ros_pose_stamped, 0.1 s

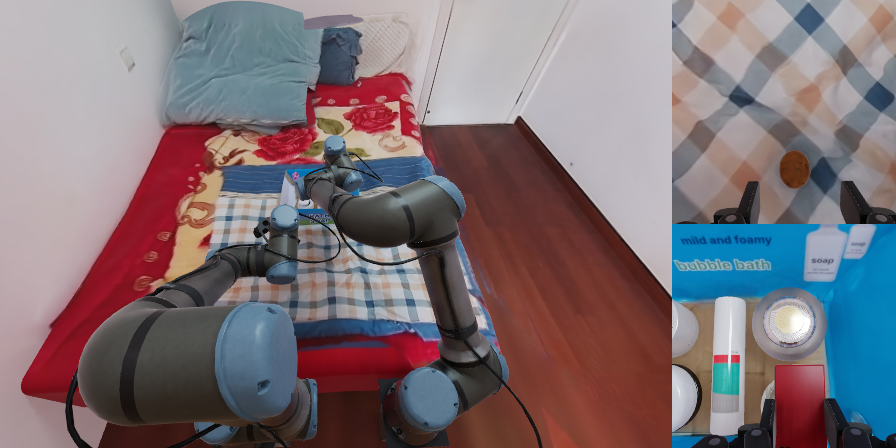R 809 -57 142, 30 -1 -95, -1 -100 0, 35. L 449 152 162, 22 23 -95, 71 -71 0, 56. Camera -95 -42 987, 65 -1 -76, -5 -100 -3
right_pose: {position: {x: 0.8093, y: -0.0575, z: 0.1422}, orientation: {x: 0.988, y: -0.007, z: 0.153, w: 0.003}}
right_gripper: {position: 0.0349}
left_pose: {position: {x: 0.4488, y: 0.1519, z: 0.1623}, orientation: {x: -0.911, y: -0.378, z: -0.149, w: 0.063}}
left_gripper: {position: 0.0564}

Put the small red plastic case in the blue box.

right_pose: {position: {x: 0.8089, y: -0.0576, z: 0.1196}, orientation: {x: 0.988, y: -0.006, z: 0.152, w: 0.003}}
right_gripper: {position: 0.0001}
left_pose: {position: {x: 0.4519, y: 0.1543, z: 0.1333}, orientation: {x: -0.913, y: -0.375, z: -0.150, w: 0.063}}
left_gripper: {position: 0.0570}
